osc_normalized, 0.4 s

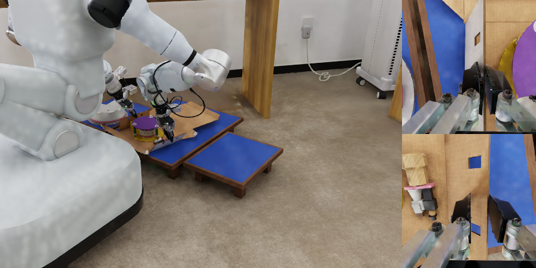R 341 -121 152, 23 -8 -97, -26 -97 1, 18. L 407 139 162, 52 -10 -85, -22 -97 -2, 8. Camera -823 -1100 959, 73 51 -46, 58 -82 0

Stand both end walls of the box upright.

[-0.011, -0.027, 0.024, -0.004, -0.002, 0.002, 0.40, 0.001, -0.001, 0.000, 0.000, 0.000, 0.000, 1.00]
